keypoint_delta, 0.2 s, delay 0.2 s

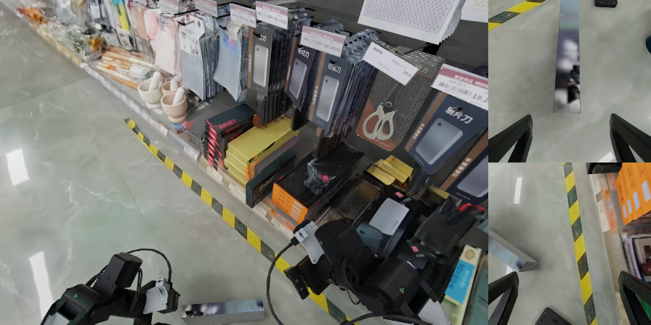R 129 617 251, -37 79 49, 79 -1 62, 98. L -199 750 175, 69 73 4, 11 -5 -99, 75. Camera 886, -2 73 68, 100 2 0

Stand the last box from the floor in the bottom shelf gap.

R501499500497498497496502498 L501498501508492502517485494
